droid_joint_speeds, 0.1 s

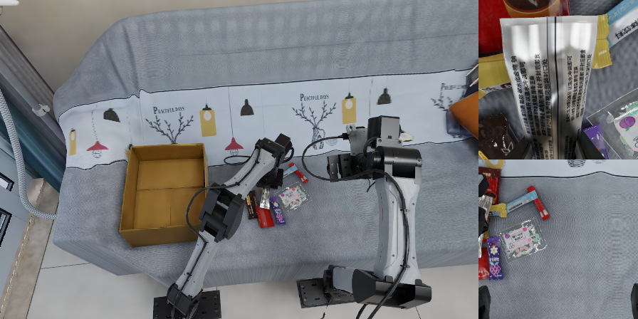R joints -13 77 98 -84 -7 -12, 273 -271 303, 48 1 -88, 2 -100 -1, 98. L joints -40 139 126 -76 0 -26, 362 -77 47, 1 -1 -100, -24 -97 1, 26. Camera -89 48 985, 53 -3 -85, -10 -99 -3

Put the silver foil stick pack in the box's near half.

[0.00, 0.00, 0.00, 0.00, 0.00, 0.00, 0.00, 0.18, -0.53, -0.19, -0.19, -0.02, 0.08, 0.77]
